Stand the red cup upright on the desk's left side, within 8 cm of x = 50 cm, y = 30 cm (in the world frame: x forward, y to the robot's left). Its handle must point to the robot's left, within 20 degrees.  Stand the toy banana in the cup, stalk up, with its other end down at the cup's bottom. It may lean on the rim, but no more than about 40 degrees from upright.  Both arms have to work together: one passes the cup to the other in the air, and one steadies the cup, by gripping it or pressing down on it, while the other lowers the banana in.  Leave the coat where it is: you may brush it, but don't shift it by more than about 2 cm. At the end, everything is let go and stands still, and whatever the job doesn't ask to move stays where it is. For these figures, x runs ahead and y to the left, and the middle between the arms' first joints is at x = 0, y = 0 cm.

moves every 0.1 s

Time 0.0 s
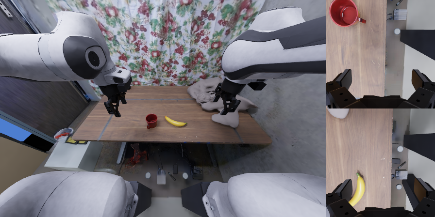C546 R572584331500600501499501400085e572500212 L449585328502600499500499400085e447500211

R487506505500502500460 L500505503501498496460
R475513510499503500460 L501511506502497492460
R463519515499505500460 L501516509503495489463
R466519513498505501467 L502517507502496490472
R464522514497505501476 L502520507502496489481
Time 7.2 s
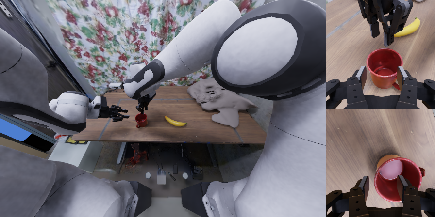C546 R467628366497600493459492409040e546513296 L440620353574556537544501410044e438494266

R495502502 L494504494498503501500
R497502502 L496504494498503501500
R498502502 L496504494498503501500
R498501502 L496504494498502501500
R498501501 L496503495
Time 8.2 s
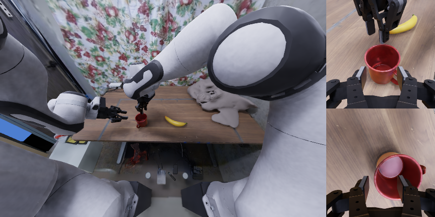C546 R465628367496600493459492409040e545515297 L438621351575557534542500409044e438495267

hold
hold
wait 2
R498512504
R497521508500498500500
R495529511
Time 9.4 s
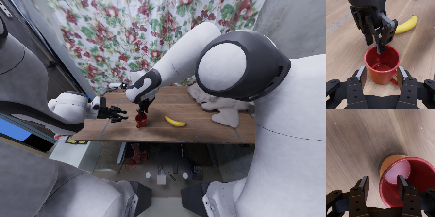C546 R466638369498600492460492409040e543520301 L438621351575557534542499409044e438495267

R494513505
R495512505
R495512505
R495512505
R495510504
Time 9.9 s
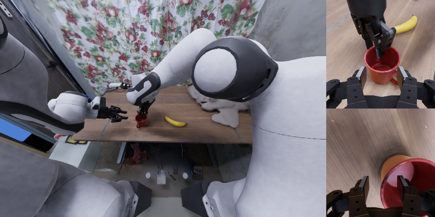C546 R465643369499600491460492409040e542522303 L438621351575557534542499409044e438495267

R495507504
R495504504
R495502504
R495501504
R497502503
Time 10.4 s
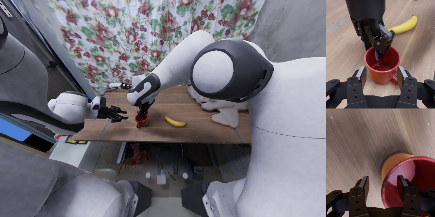C546 R465644370498600492460492409040e541523303 L438621351575557534542499409044e438495267

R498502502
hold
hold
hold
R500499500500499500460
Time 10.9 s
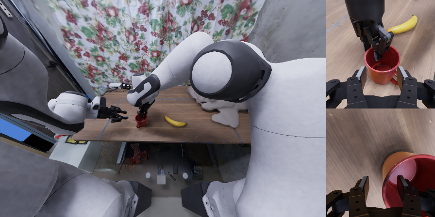C546 R464644370497600493460492409040e541523303 L438621351575557534542499409044e438495267

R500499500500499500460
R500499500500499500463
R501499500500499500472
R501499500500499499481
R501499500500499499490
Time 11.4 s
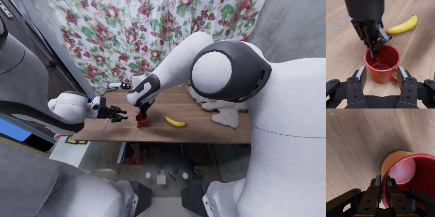C546 R464644370497600493461492408006e541523303 L438621351574557534542499409044e438495267

R501500499500500499494
R501500499500500500494
R501500499500500500494
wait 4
R502484499500503500494
R503468498500506500494
R506461497499513500494
R508457495499520500494
R511462492499525500494
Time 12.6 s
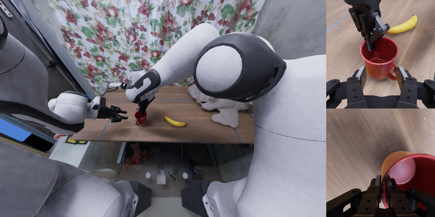C546 R464637372496600495452493412006e542520301 L438621351574557534542499409044e438495267

R513470488498528499494
R514476485498530499494
R513479483498531499494
R512479483498531500494
R511478483499531500494
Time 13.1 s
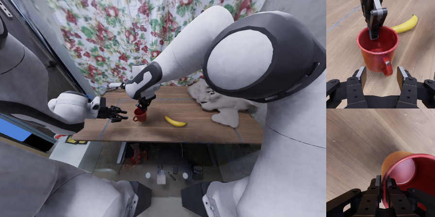C546 R467630371495600495428493431006e544515296 L438621351574557534542499409044e438495267

R510478483499531501494
R510478484500531501494
R507483486500523501494
R505488489500515501494
R503492491500509502494
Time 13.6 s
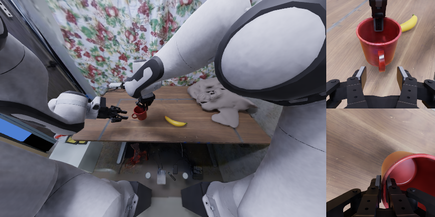C546 R470624368495600497411494454006e545510291 L438621351574557534542500409044e438495267

R502495492500506502494
R502496493500505502494
R501496493500504502494
R501495494500503501494
R501496496
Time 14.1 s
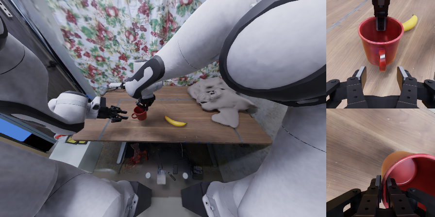C546 R470624366493600497409493458006e546509289 L438621351574557534542500409044e438495267

R500497498
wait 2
R499502501
R499502501
R499502501
R499501501
R499501501
R499501501
R499501501
R499501501
R499501501 L509506502500499500500
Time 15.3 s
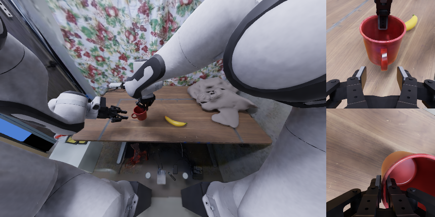C546 R470623366493600497409493459006e546508288 L438621352574557535542500409044e438495267

R499501501 L516511504500497500500
R499501501 L521514504500497501500
R499501501 L518514502
R499501501 L514514501
R499501501 L510513502
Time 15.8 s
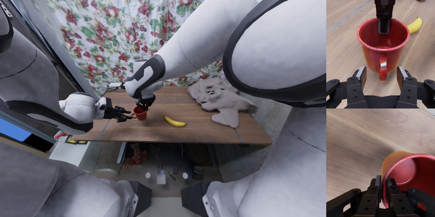C546 R470623365493600497409493459006e546508288 L445624354573557537546499411044e439495268

L507513503501500501500
R499500502 L507514502
R499500502 L506515502
R499499502 L506516501501502502500
L506516502501502502500
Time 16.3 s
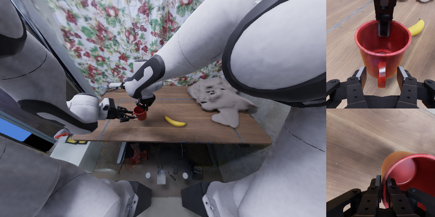C546 R470623366493600497409493459006e546508289 L448625355573556539548498412044e441495270

L505515502501502502500
L503513501501502502500
L500511500501502502500
L499510500501502502500
L498509500501502502500
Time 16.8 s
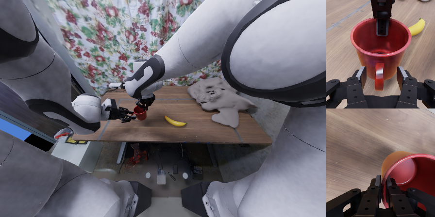C546 R470623366493600497409493459006e546508289 L449627355573556539548498412044e442496272

L498508500501502502500
L498508500501502502500
L499505501
L499503502
L499500503
